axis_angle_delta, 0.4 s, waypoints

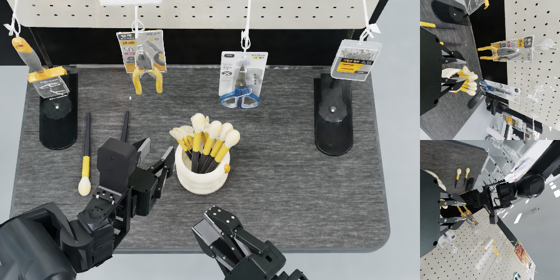R 361 3 281, 70 71 7, 37 -45 82, 30. L 498 99 214, 83 -32 -45, -33 -94 6, 37. Camera 132 -9 1143, 39 2 -92, 5 -100 0

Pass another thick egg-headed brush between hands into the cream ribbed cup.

right position: 0.8 0.8 0.0; rotation: 0.69 0.39 -0.60 0.3; gripper: 3.0
left position: -0.7 5.0 -1.8; rotation: 0.27 0.49 0.83 6.9; gripper: 2.4
